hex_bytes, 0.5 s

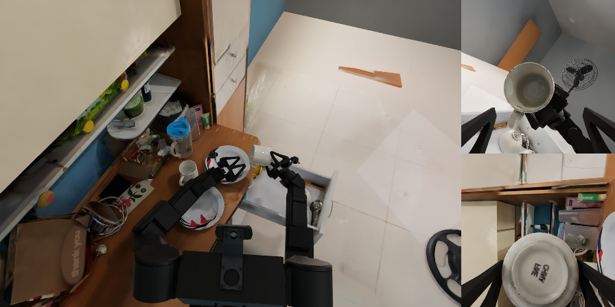R 173 1029 689, -68 -29 67, -25 95 16, 81. L 42 1014 653, 88 -23 41, 20 -60 -77, 99. Camera 1199, 0 82 57, 100 0 0

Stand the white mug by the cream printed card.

7A87F37F488382D87198A7E58158517BB8427CC000
